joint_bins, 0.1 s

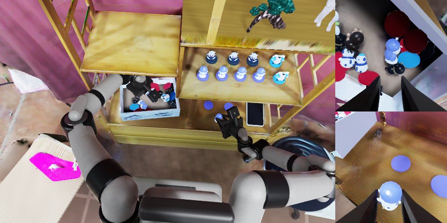R joints -46 63 -87 -97 61 -20 0, 427 -180 72, 69 53 -49, 57 -82 -8, 29. L joints -62 35 -68 -67 -18 -17 -71, 508 182 100, -7 1 -100, -76 65 6, 26. Camera -28 40 1135, 41 1 -91, 6 -100 1

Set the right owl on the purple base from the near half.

128 126 128 128 127 128 132 68 129 126 129 131 127 128 127 72
